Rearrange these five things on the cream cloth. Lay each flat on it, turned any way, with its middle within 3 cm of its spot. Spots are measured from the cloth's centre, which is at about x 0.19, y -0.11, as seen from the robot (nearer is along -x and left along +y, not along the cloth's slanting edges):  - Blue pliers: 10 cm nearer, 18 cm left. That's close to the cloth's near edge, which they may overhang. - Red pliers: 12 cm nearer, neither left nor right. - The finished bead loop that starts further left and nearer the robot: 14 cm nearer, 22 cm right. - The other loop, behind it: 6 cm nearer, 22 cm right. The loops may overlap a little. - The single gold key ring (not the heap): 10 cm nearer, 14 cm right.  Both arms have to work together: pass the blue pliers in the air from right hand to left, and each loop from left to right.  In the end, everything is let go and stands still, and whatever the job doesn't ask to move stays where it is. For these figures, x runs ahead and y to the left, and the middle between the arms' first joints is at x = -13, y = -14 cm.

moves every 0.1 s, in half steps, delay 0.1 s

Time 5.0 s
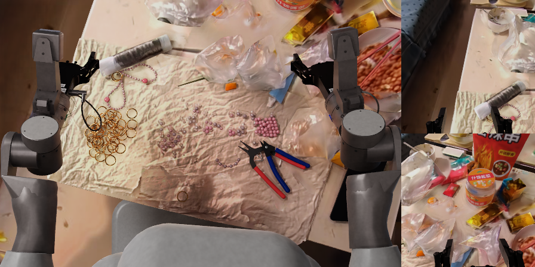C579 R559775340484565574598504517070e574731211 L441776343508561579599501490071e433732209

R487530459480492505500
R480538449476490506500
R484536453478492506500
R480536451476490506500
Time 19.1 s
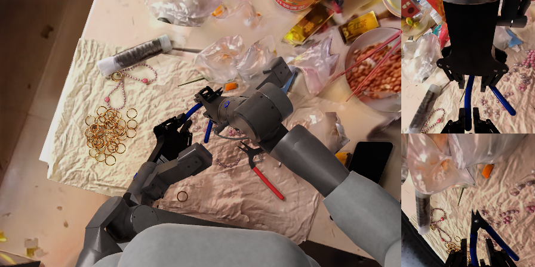C579 R504795320462589525553543427029e583728245 L496795313539547579565547440013e428728201

R504492474501480492509 L448514480490516497490
R496506470501476490509 L438516475488522497490
R494512472501478492505 L436518479488520499490
R492512475501476492500 L438516479488518497490
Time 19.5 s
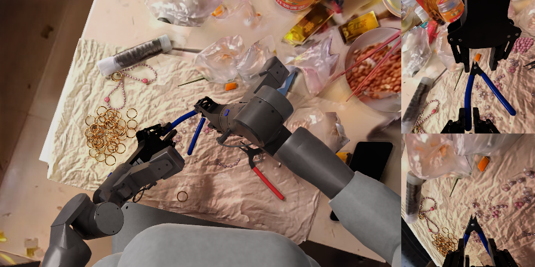C579 R505794314464591520566540436036e586727246 L487798309551551569558539429013e417724202

R492514471501474490500e506490522 L438516475486522497490
R492514475501476490500e506490524 L434520475486520499490
R494514474501476490500 L434518479488520497490
R494516472501474488500 L432518477488522497490
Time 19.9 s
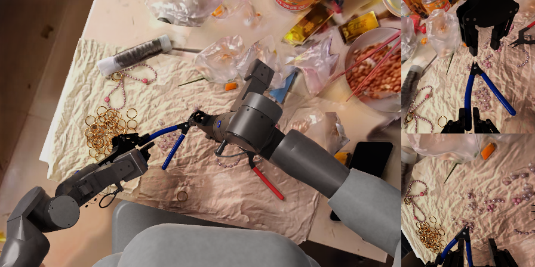C579 R503797307467594513580535451037e587725250 L474801302564555553546527415013e405718205

R492514473501476490500 L432520481488520499490
R488512473501476492500 L434520481486520497490
R490514471501474490500 L432518479486522497490
R490514473501476490500 L431518483488520499490
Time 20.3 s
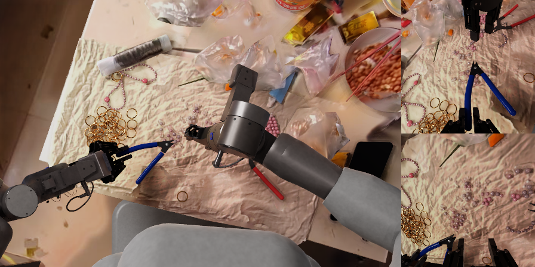C579 R502800301472595509589530465037e586725252 L463805297573557538534517408013e399715210

R488514473501476492500e494492523 L432518481488520497490
R488514471501474490500e492492527 L434520477486522497490
R490512475503474490500 L434520481486518499490
R488514469503470490500 L441524484488516497490
